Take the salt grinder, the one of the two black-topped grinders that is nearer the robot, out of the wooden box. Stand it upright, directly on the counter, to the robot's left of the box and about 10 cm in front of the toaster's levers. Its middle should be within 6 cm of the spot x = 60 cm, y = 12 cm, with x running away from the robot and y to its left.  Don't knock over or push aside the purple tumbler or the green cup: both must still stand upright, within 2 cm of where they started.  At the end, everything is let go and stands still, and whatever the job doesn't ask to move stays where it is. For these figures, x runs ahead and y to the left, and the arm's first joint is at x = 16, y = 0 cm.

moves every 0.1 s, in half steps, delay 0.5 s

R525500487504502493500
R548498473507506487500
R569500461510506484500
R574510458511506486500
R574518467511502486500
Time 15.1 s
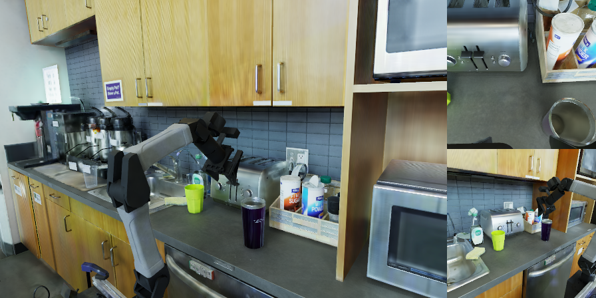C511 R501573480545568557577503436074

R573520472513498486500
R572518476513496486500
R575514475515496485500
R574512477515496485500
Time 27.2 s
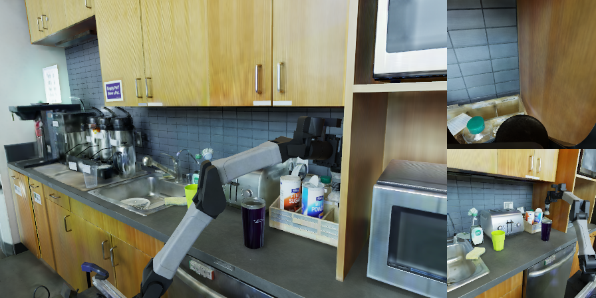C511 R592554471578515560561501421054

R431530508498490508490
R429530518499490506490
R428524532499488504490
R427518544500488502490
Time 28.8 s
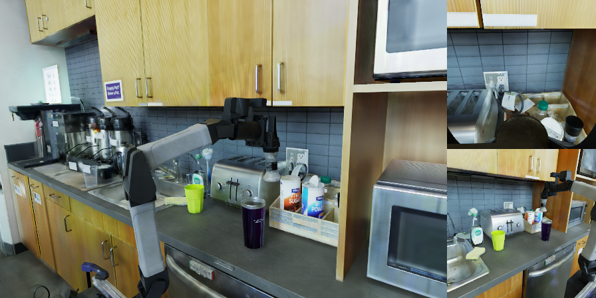C511 R537540483568512573573498432054

R456550556498500510490
R456550556498500508490
R456556554498500508490
R458558555498500508490
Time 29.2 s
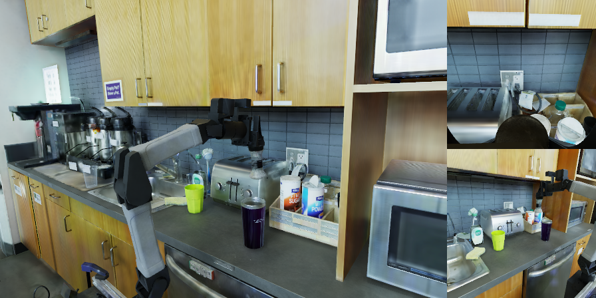C511 R526541492564513576576498436054

R460564553499500506490
R460566553499500506490
R463574551499498506490
R465576550501498506490
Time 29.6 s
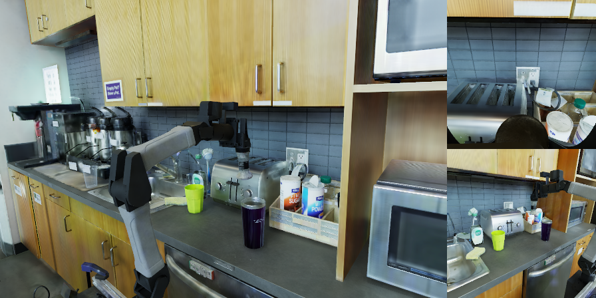C511 R514545501560514579580498440054

R468580546501496506490
R468584544501496504490
R471586541501496504490
R471588539
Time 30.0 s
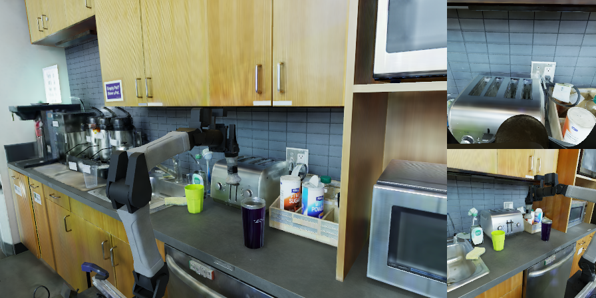C511 R505552509556516581582497444054

R481592531503500505490
R491596523
R501602515504502503490
R506596509504504503490
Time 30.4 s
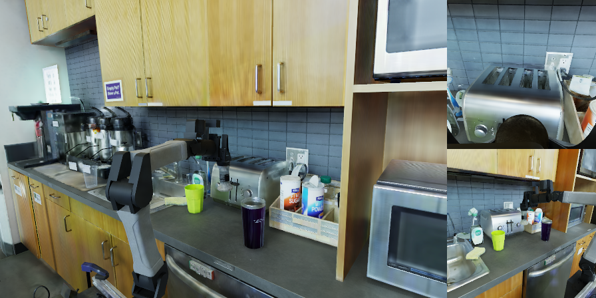C511 R497563515552518584585497448054

R504572509505504503490
R504560509506502501490
R504554511506502501490
R504562509
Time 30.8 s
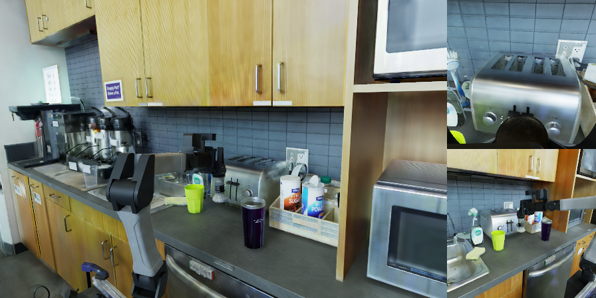C511 R494576518550519584586497449054

R502566509
R503566507497502505490
R504564509497502505490
R502568509494502507490
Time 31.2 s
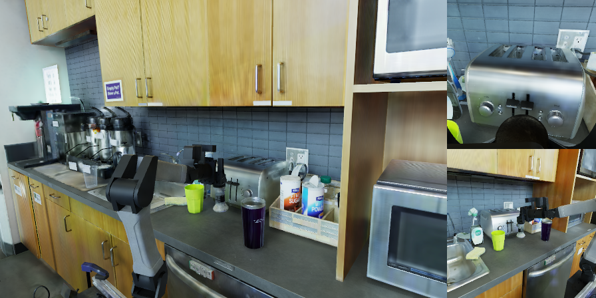C511 R494583518551516585586497449054

R503572507492502507490
R503578507492502507490
R503584507490502508490
R503580507490502508490
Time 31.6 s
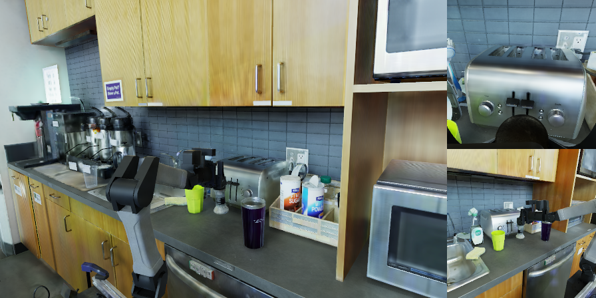C511 R494585518551514585586498449054

R503570507490502508490
R503562507492502509490
R503560507492502507490
R503562507492502509490
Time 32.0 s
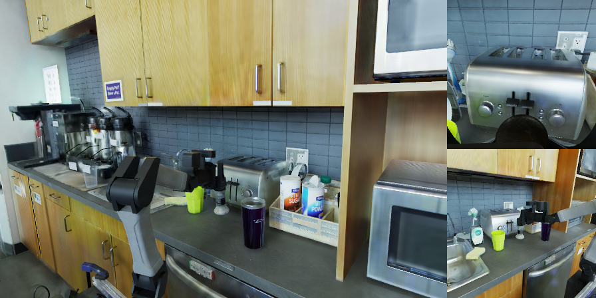C511 R494587518551512585586498449054

R503564505490502508490
R502560502490502508490
R500540500493502505490
R500512500
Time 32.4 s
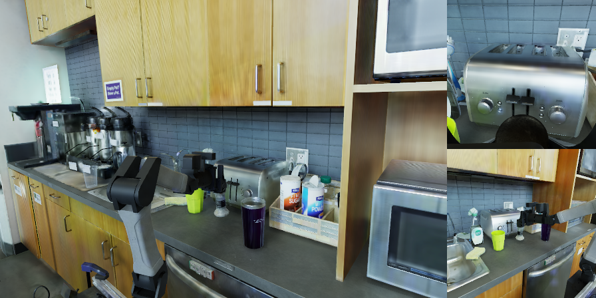C511 R494588518551512585586498449054

hold
hold
R500500500500498500521
R500500500500498500521
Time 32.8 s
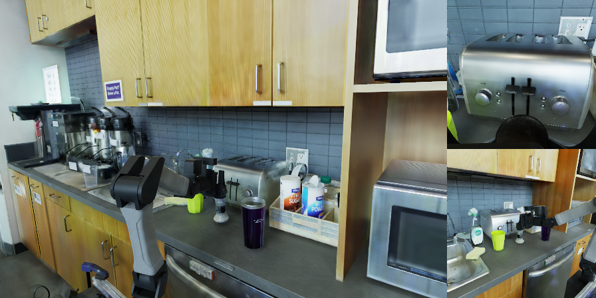C511 R495595518551517584585499448054

R500500500500498500520
R498510498
R497520495491498504500
R497522493489500504500
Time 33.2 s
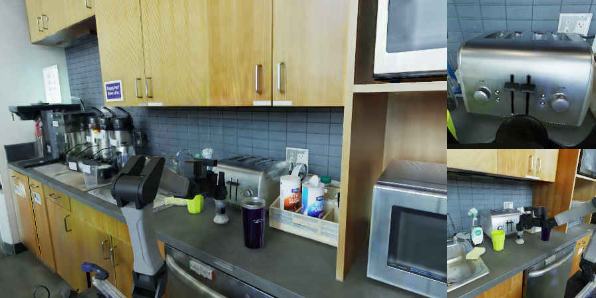C511 R495595518552517584585499448054

R497522493489500504500
R497522493489500504500
R487514475491500502500
R475502456
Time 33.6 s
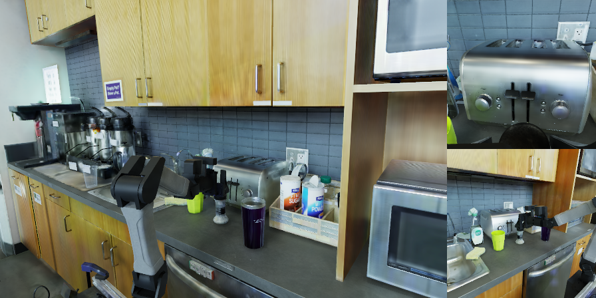C511 R495593519552513585585500448074

R464486439
R459476434
R471480453
R475486452
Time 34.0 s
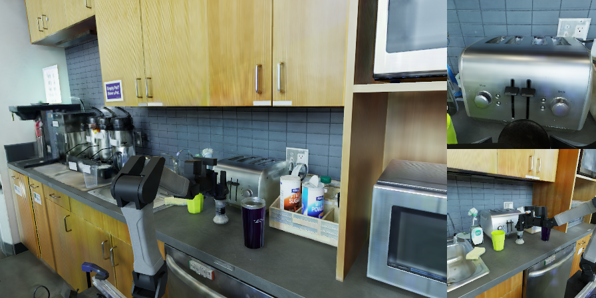C511 R495595519552516584585499448074

R474490450493504503500
R472488447491504502500
R475482452493504503500
R488496469493504503500
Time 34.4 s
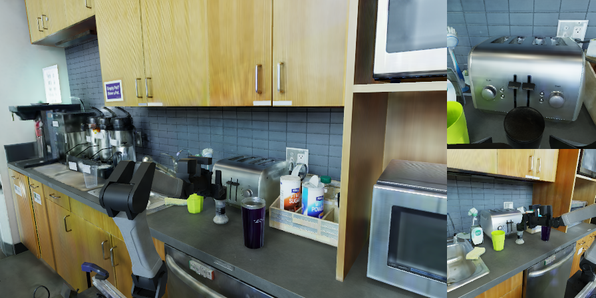C511 R489589510550514585586500449074

R495506483493504503500
R500506492
R499500494
R501496496
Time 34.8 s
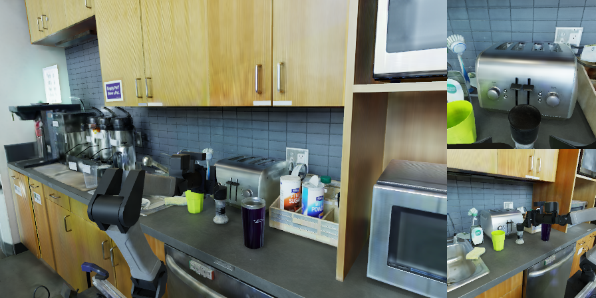C511 R485584504550514585586500449074

R501494496
R500492498
R500492498
R500492500
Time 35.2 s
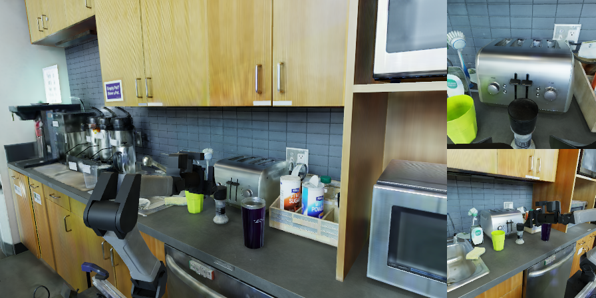C511 R484586502550517585586499449074

R500492500
R500492500
R500494500
R500494502
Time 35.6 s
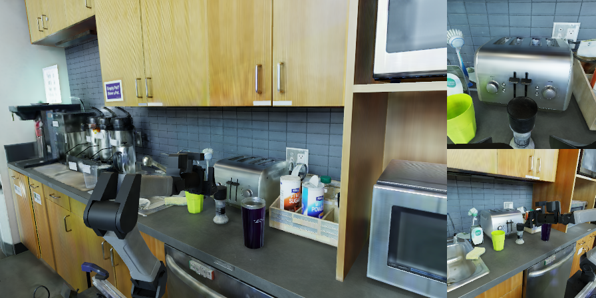C511 R484586502551518584585499448074

R500494502
R500496502
R500496502
R500496502
R500496502
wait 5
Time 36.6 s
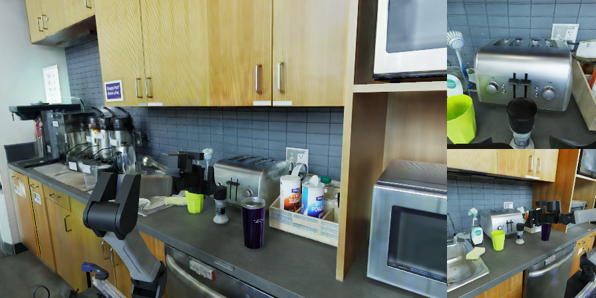C511 R484585502551517584585499448074

hold
hold
hold
hold
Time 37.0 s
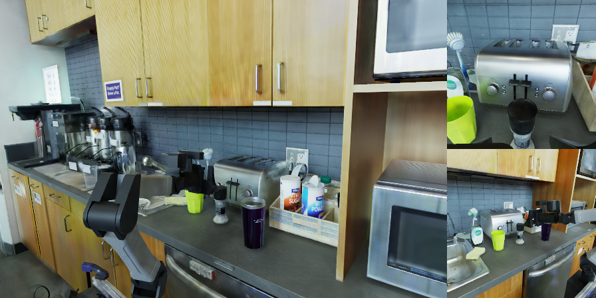C511 R484585502551517584585499448074

done
